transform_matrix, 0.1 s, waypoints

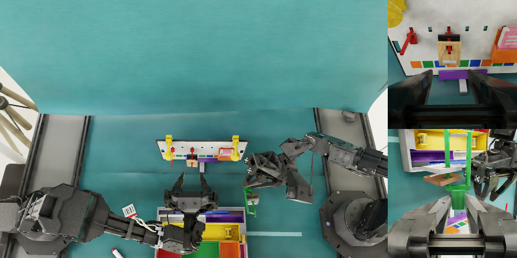R 75 -133 203, -31 58 -75, 3 79 61, 15. L 121 26 124, 97 -2 -25, -2 -100 0, 45. Camera -147 -4 1031, 42 3 -91, 2 -100 -2
right matrix: -0.950 0.027 -0.311 0.075 -0.168 0.795 0.583 -0.133 0.263 0.606 -0.750 0.203; gripper: 0.015
left matrix: 0.255 -0.018 0.967 0.121 -0.002 -1.000 -0.018 0.026 0.967 0.003 -0.255 0.124; gripper: 0.045

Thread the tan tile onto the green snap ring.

right matrix: -0.950 0.027 -0.313 0.076 -0.169 0.796 0.582 -0.132 0.264 0.605 -0.751 0.203; gripper: 0.000
left matrix: 0.251 -0.011 0.968 0.134 0.002 -1.000 -0.012 0.027 0.968 0.005 -0.251 0.123
